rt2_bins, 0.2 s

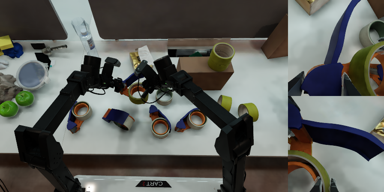R 441 34 152, 35 59 -72, 84 -54 -3, 10. L 444 140 153, 41 -50 -76, -48 -83 28, 40. Camera -2 5 852, 48 3 -88, 2 -100 -3

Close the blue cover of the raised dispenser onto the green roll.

0 128 128 127 128 128 128 255 128 128 128 128 128 128 255
